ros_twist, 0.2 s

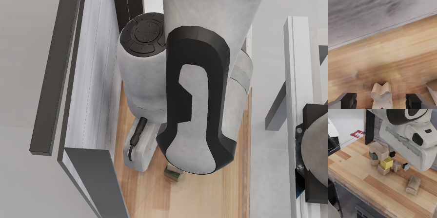R 318 -24 39, -4 6 -100, -29 -96 -5, 56. Camera 285 271 833, 3 -38 -92, -100 -8 0

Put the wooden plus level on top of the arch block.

twist: {linear: {x: 0.001, y: 0.000, z: -0.018}, angular: {x: 0.03, y: 0.03, z: -0.03}}
gripper: {position: 0.057}
